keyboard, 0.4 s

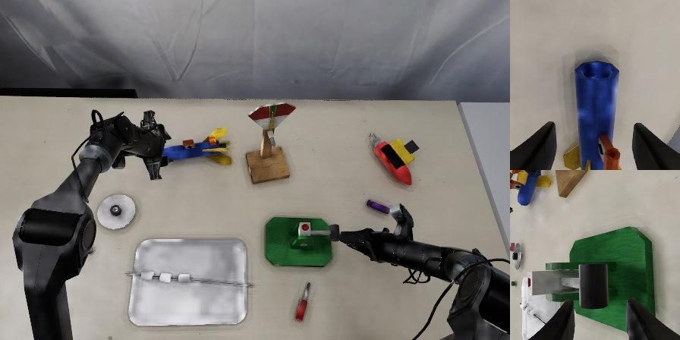R 250 833 286, -73 55 40, 60 80 -2, 35. L -187 849 520, 31 87 38, -14 -35 92, 51. Camera 926, 4 88 48, 100 -4 0

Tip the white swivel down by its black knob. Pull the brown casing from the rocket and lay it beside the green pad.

R> r1
